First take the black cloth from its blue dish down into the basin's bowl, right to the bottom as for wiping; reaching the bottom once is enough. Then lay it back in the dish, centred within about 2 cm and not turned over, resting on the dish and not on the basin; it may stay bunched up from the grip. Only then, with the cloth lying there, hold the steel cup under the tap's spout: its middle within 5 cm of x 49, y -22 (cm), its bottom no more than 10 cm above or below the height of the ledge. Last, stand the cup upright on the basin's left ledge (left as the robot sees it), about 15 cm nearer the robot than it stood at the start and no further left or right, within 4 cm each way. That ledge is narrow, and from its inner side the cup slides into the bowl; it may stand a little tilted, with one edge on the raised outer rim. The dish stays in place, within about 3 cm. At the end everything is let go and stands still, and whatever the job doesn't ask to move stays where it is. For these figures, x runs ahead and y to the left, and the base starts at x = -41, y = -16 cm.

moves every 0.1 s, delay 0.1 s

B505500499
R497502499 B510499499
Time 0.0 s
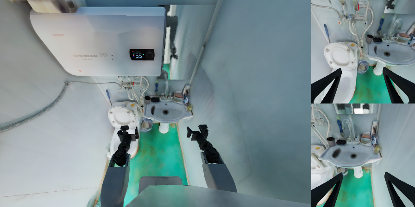C549 R573655327497536593600503502090e569644168 L453653325499534594600497502089e461643166 E500549

R497502499 B515499499
R498502499 B518499500
B519499500
B519498499
B519498499
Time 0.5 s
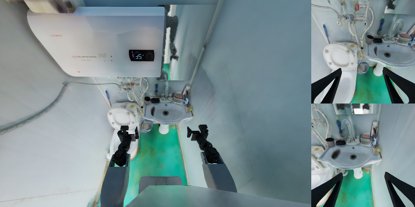C548 R570655325496536593600503504090e570644166 L451653322498534594600497504089e461643162 E500549

B519498499
B519498500
B520498499
B520498499
B520498499
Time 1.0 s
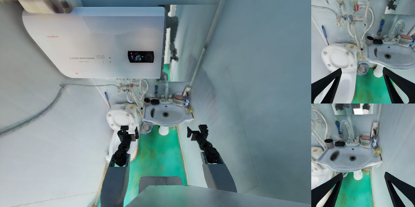C549 R570656327497536593600503502090e567645167 L451653325499534594600497502089e458643165 E500549

B519498499
B519498500
B519498500
B519498499
B519498499
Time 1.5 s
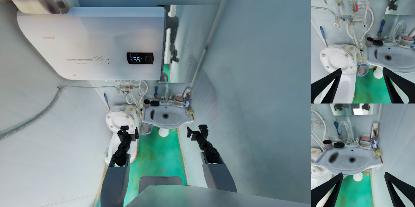C549 R572656328497536593600503502090e569645168 L453654325499534594600497502089e461644166 E500549

B519498499
B519498499
B519498500
B519498499
B519498499
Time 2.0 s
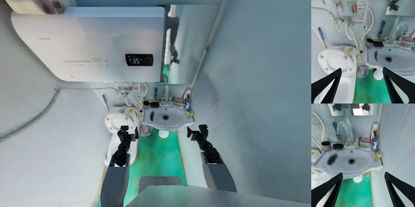C549 R573656324498536593600503501090e568644164 L453653323500534594600497501089e459643163 E500549

B519498499
B520498500
B520498499
B520498499
B519498499
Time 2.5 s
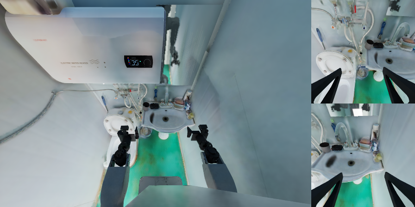C549 R571656328496536593600503503090e569645169 L452654325498534594600497503089e461644165 E500549

B519498499
B519498499
B519498500
B519498500
B519498499
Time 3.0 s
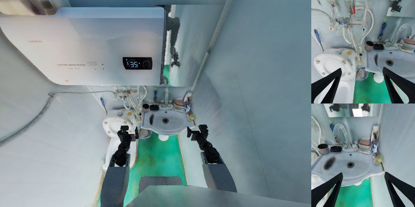C550 R566657324497536593600503502090e562646165 L447655323499534594600497502089e454645163 E500549

B519498499
B519498499
B520498500
B520498499
B520498499
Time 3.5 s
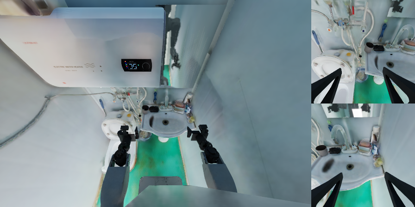C549 R574658326496536593600503503090e572647167 L455655324499534594600497503089e463646164 E500549

B519498499
B519498500
B519498499
B519497499
B519497499
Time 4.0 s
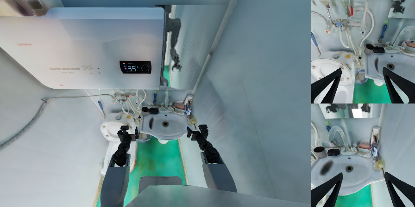C549 R574656327496536593600503503090e572645168 L454654324498534594600497503089e463644165 E500549

B519498499
B519498500
B519498500
B519498499
B519498499
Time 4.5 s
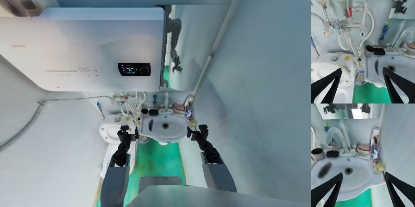C549 R571656330497536593600503502090e568644170 L452653328499534594600497502089e459643168 E500549

B520498499
B520498499
B520498500
B519498499
B519498499
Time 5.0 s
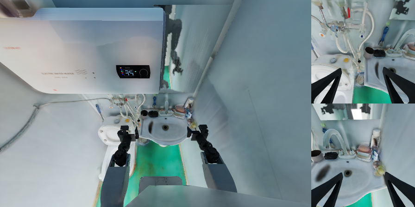C549 R572656326497536593600503502090e568645166 L452654324499534594600497502089e460644164 E500549

B519498500
B519498499
B519498499
B514498499
B509498500
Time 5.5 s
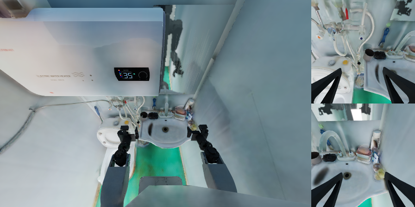C549 R576655330497536593600503502090e572644170 L456653329499534594600497502089e463643168 E500549

B505499500
hold
hold
hold
hold
L507509510498500500472
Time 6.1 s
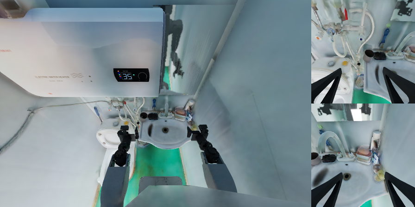C549 R574654326497536593600503502090e571643167 L455651325499534594600497502089e462642166 E500549

L514517520495501500472
L519520528495501500485
L517517529496500501500
L516519527495500501500e496511531
L510512517497501500500e491507520
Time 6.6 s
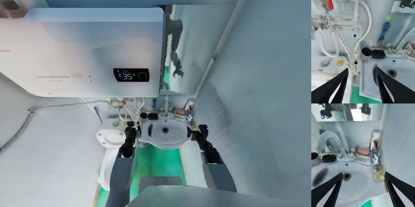C549 R574654326497536593600503502090e571643167 L462660334500541591600498501060e464646176 E500549

L510511518497501500500
L509518521495500501500
L516521527494501501500
L514510520
L511510519497500500500e497504522
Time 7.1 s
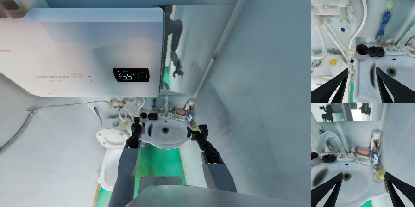C549 R574654326497536593600503502090e571643167 L470668344502548588600498499060e464649188 E500549

L513519520495500501500e497504525
L516522526494501501500
L510510520
L511510519497500500500
L515518520495500500500
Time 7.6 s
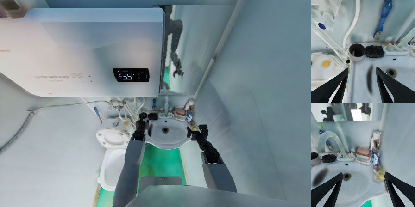C549 R574654326497536593600503502090e571643167 L475675354502554584600499498060e465651200 E500549

L519523526494501500500e501502533
L513510520e495501525
L511509520498501500500
L508517521495500502500
L515523526494500501500
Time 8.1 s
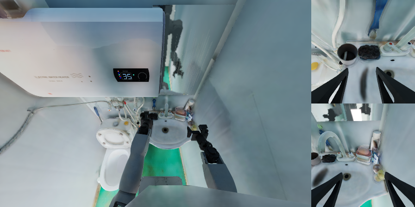C549 R574654326497536593600503502090e571643167 L483684363503561579600498497060e466652211 E500549

L512509520
L515507519498501500500e498498524
L513513518496501501500e495498526
L510516519496501501500
L504509518498500501500
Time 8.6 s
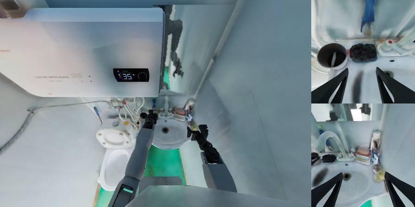C549 R574654326497536593600503502090e571643167 L491693372504567574600499495060e468651224 E500549

L505506512498500500500
L506506509
L507505508498500500500e495498513
L506506507e492498513
L503503508
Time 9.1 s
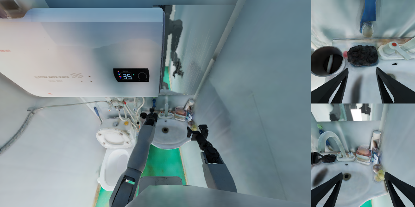C549 R574654326497536593600503502090e571643167 L494696377504569572600499496060e469650231 E500549

L498503508499500501500
L499504506
L502504506
L502502504e493499507
L501501502e492499505
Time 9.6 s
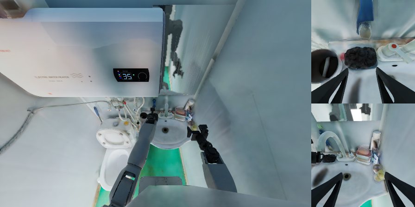C549 R574654326497536593600503502090e571643167 L495698379503570571600500495060e468649235 E500549

hold
L496500501
L497500501
L498500501
hold
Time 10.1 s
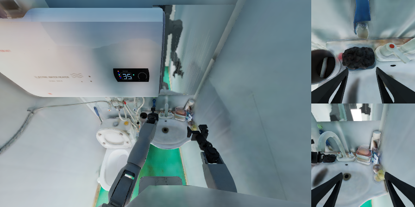C549 R574654326497536593600503502090e571643167 L496698380504570571600499495060e467648237 E500549

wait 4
L497508511496499500500
L495515522492498500500
L496507520495498500500
L502502519497499499500
L504510515496499499500e500491524
L504515513494499499500e499490525
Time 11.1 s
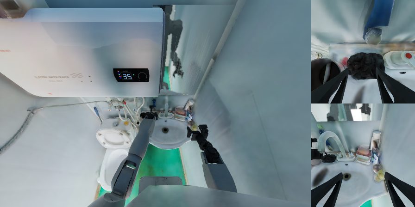C549 R574654326497536593600503502090e571643167 L492703388501576565600501499060e468645247 E500549

L501507509497500500500
L497505507
L498510502
L501512499
L502510499
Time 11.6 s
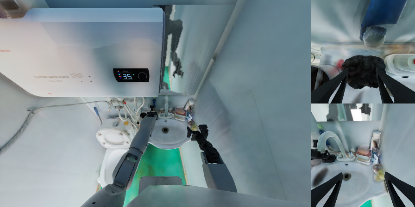C549 R574654326497536593600503502090e571643167 L492708391500578562600500499060e468642254 E500549

L503508500e494498505
L503507500e493498505
L500507500
L499507499
L500506498
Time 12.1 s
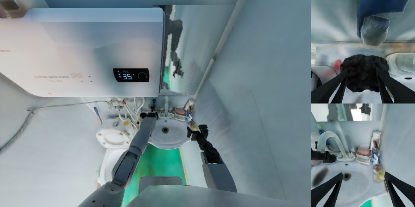C549 R574654326497536593600503502090e571643167 L493711392500578563600501499060e467642255 E500549

L501505497
L501504497
L502504496
L501504497
L501504497
L501504497
L501503497
L501503497
L501503497
L500503498
L500502498
L500502498
L500502498
L500502498499500500460
L500502499499500500460
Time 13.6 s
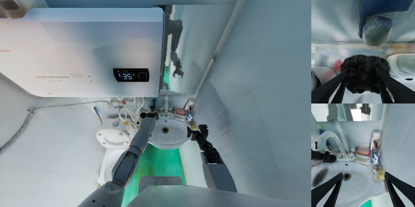C549 R574654326497536593600503502090e571643167 L492711392500578563600500499053e467642256 E500549

L500502498499500500460
L499502498499500501468
L499501499500500501468
L500502499500500500468
hold
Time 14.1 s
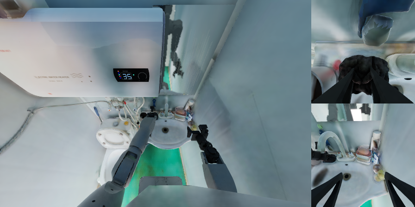C549 R574654326497536593600503502090e571643167 L493712392501578563600499499033e467642256 E500549

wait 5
L500495502
L500488504
L500477505501501500490
L500466507505501500490
L500458503508502500490
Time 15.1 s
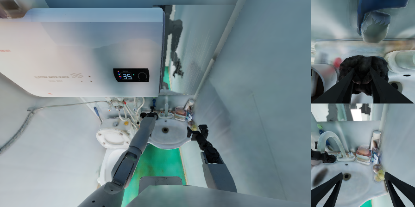C549 R574654326497536593600503502090e571643167 L493710390502580560600500498032e466642254 E500549

L500453499510503499470
L500466489508502499470
L499481483506501500470
L500489483504501500490e484506480
L501489487504501500490e484504486
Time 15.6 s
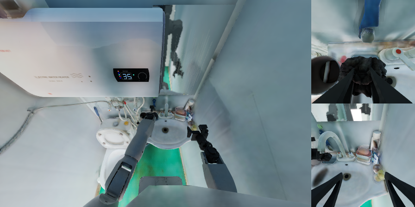C549 R574654326497536593600503502090e571643167 L493699383504575566600499494031e460646244 E500549

L497485497505501500490
L495482503505500500490
L499482504505500500490
L501484503505500500490
L500486501504500500490
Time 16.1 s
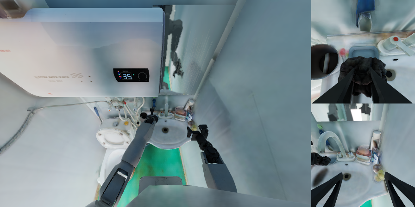C549 R574654326497536593600503502090e571643167 L494700376506575566600499492031e456648238 E500549

L499486501504500500490
L499485502504500500490
L500485504505499500490e490499500
L500486507505499500490e491499503
L499486509504500499490
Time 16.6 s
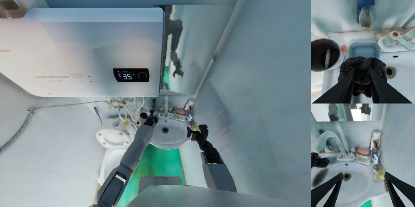C549 R574654326497536593600503502090e571643167 L493701372505575566600501492031e454649234 E500549

L498484512504500499490
L500483512504500499490
L502483512504500499490
L501483512504499499490
L501487509503499500490
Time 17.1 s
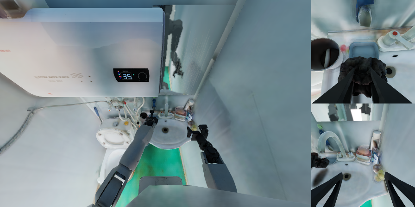C549 R574654326497536593600503502090e571643167 L493699373506574567600500492031e452649234 E500549

L500493505
L500498501
hold
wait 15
L508508491499504500490
L516517482499507500490
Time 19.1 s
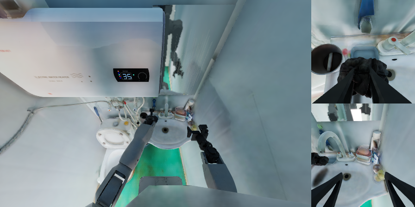C549 R574654326497536593600503502090e571643167 L493697374505573569600501492030e452648235 E500549

L521525477498508500490
L520530476496507500490
L518526481497507500490
L519525488498507501490
L521526492498507501490
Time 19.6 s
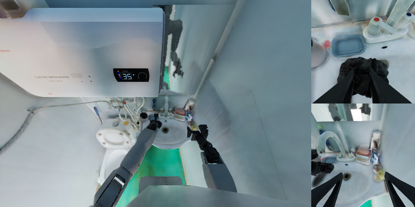C549 R574654326497536593600503502090e571643167 L505707365514574565598500479030e451649232 E500549

L523526495497507501490
L523525498498506501490
L527523499498506500490
L528523498498506500490
L527525498498506500490
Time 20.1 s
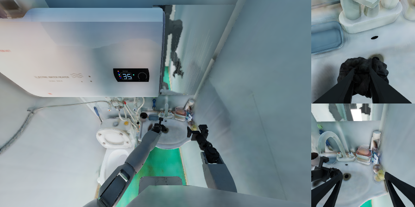C549 R574654326497536593600503502090e571643167 L516721361520577560595501468030e455648237 E500549

L525526498498506500490
L523524498498506500490
L518522500499504500490
L514521501
L511519500
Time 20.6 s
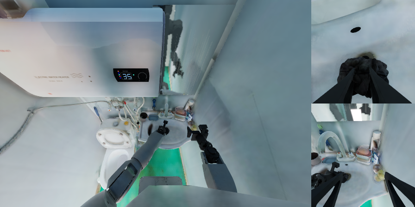C549 R574654326497536593600503502090e571643167 L527733360525579557592500460030e462647243 E500549

L508511499
L506510499
L504511500
L504510501
L504508500
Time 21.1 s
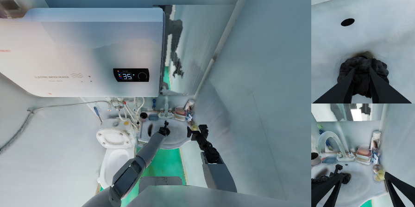C549 R574654326497536593600503502090e571643167 L530740359525579557592500460030e467646245 E500549

L503507500
L501508501
L501508501
L500508500
L500506498
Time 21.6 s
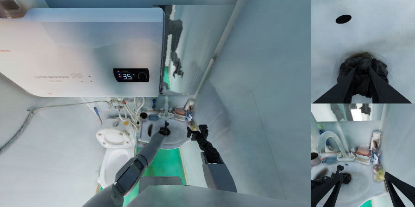C549 R574654326497536593600503502090e571643167 L531742360525578557592500460030e470645247 E500549

L498505497
L498505497e496499503
L498505497
L498505497
L498504497
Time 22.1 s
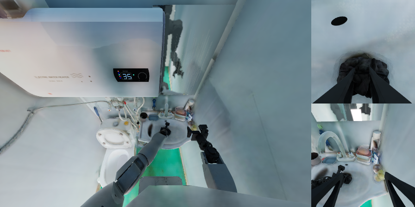C549 R574654326497536593600503502090e571643167 L533742361525578558591501459030e470644249 E500549

L499503497
L499503497
L499503497
L498503498
L498502499
L498502499
L498502499
L498502499
L498501499
L498501499
L498501499
L496488499
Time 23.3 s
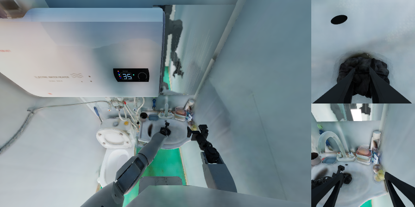C549 R574654326497536593600503502090e571643167 L532743360526578557591500459030e470645248 E500549

L494474499
L487462500
L483454505502498500490
L473453509504495500490
L467455510504492499490
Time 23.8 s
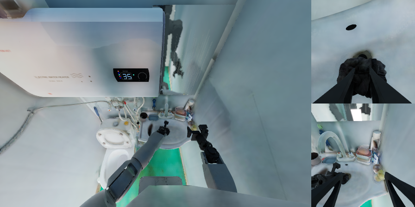C549 R574654326497536593600503502090e571643167 L527730358525579556592499460030e460647242 E500549

L463459508504491499490
L462463505504491499490
L463462507504491499490
L463461510504491499490
L468463520504490500490
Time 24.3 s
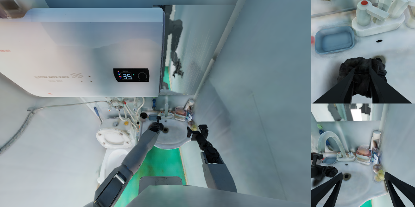C549 R574654326497536593600503502090e571643167 L508712362516576563597499476030e451649234 E500549

L472464529505489500490
L484473525504492499490
L499481516503496499490
L504487510
L503490508502499499490
